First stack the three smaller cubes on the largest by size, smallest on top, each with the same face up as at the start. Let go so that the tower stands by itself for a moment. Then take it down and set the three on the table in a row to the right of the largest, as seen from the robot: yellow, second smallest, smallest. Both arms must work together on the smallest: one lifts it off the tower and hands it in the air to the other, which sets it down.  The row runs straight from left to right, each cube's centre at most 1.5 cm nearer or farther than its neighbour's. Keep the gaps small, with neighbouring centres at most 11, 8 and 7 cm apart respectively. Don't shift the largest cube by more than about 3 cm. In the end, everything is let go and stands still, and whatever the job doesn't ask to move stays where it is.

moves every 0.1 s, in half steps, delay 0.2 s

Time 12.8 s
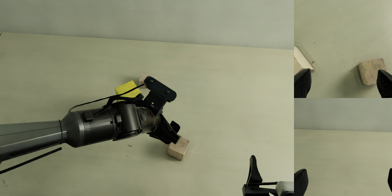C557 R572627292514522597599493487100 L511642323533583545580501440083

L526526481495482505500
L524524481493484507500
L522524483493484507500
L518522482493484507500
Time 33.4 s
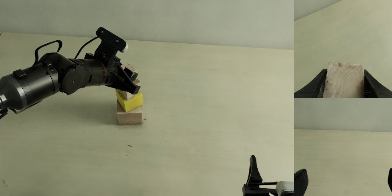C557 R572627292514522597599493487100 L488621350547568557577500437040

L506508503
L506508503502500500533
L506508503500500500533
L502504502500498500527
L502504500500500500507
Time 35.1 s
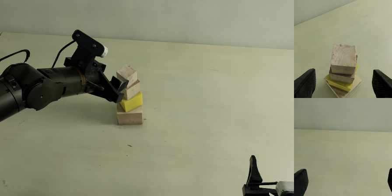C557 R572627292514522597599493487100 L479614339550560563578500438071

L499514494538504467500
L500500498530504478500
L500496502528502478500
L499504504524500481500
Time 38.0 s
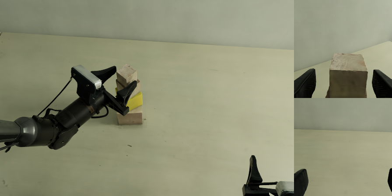C557 R572627292514522597599493487100 L486623349565506575576500434071

L508498501500504500460
L504498501500502500462
L504498501498502500462
L504498501498502500462
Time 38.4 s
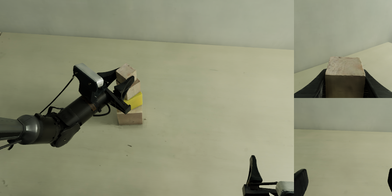C557 R572627292514522597599493487100 L486623350566505575575500434039

R489488505486494502462 L508480497502502504490
R475478513474486503462 L509462493507502507490
R466468518468482504477 L529466470512508515490
R462468521468480504500 L548472450516514518490
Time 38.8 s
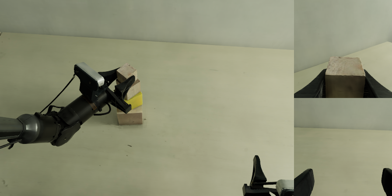C557 R571626292512528595599493490066 L487622350566507575575501434039

R468474518472484503500 L554482445514516518490
R464478521474484503500 L555492443514516514490
R461478523474482501500 L555498443512516513490
R459478525474482501500 L555498443512516513490
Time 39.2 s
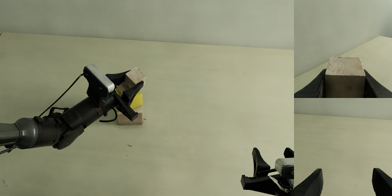C557 R565621296502543590600495501062 L495620342572509568567514427039

R449474530472480501500 L555506441514516514490
R440472538470480502500 L555512441514516514490
R453478530478484499500 L539510459511512511490
R451482530478484499500 L529512470511508509490
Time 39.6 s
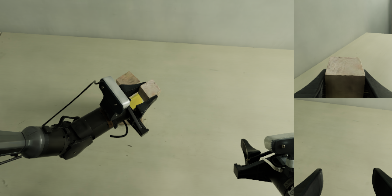C557 R557616301490557582599497514062 L505621332579510561557524422039

R444484533476482499500 L523512475513504508490
R441484531478482501500 L522508479513504506490
R433484532478478501500 L514500484510502503490
R428486535478478499500 L507494493506500499490
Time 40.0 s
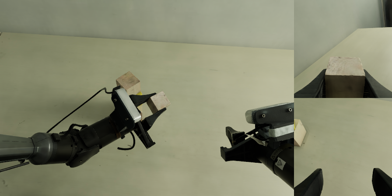C557 R548613307483567573597499523062 L509625327581513558552533421039

R428486535478476499500 L502490498
R424488534478476499500 L502490498
R421492532478474501500 L502490498
R423492530478476501500 L502490498
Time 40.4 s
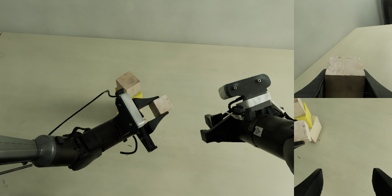C557 R537612313476576561594503534062 L509625326581513558551535421039

R431494525480476500500 L502492498
R440496520484478500500 L500494500
R449500514486480500500 L500496500
R457500511488482499500
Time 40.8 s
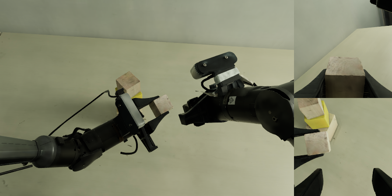C557 R526611319469582548589508545062 L510624326581511558551535422039

R467498506490486499500
R472498503492486499500
R476498503492486501500
R478500503492486501500
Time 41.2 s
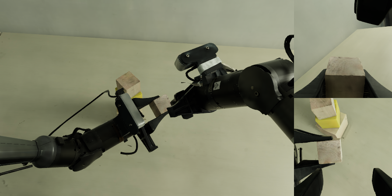C557 R520611321466584541586510551062 L510624326581511558551535422039

R478500503492486501500
R480500502492488499500
R482500504492488499500
R488498501494492501500
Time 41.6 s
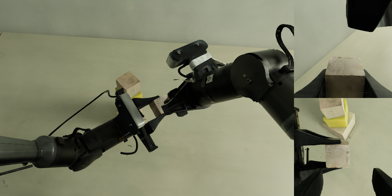C557 R516612322463586535582512556062 L510624326581511558551535422039

R494498499496494500500
hold
hold
hold
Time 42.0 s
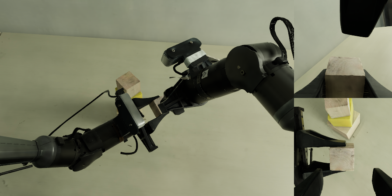C557 R515612322462587532580514559062 L510624326581511558551535422039

hold
hold
hold
hold
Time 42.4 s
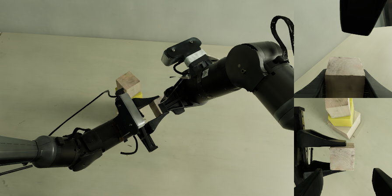C557 R515612322462587531580514559062 L510624326581511558551535422039

hold
R486516504500502500500
R475532509498504500500
R471542514
R473546513500504500500
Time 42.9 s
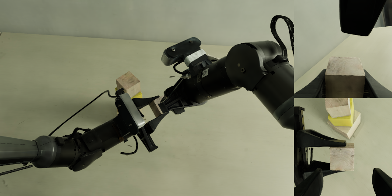C557 R514613323461587531580515559062 L510624326581511558551535422039

R481540512
R487528508
R489522507502504500500
R491522507
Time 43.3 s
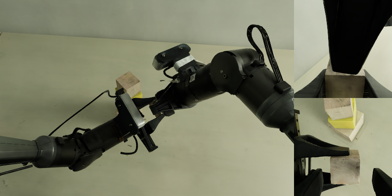C557 R510619324461587531580515558062 L510624326581511558551535422039

R491522505
R491524505
R492518503
R493518505
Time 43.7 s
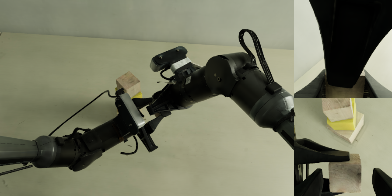C557 R509621325461587531581516557062 L510624326581511558551535422039

R493518505
R494516503
R496512500
R498508498
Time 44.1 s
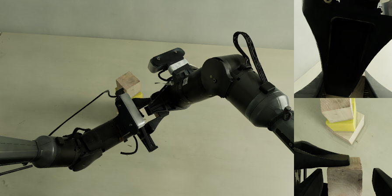C557 R508623326462587531581516556062 L510624326581511558552535422039

R498508498500500500460
R498508498500500500460
R498508498502500498460
R500506500502500498461
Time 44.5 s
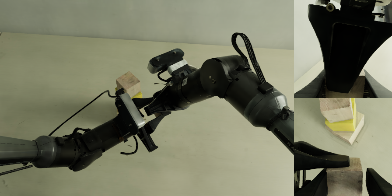C557 R508623326461587531581516557039 L510624326581511558552535422039

R502506502500500500461
R502506500500500498461
R502504500
R500504500
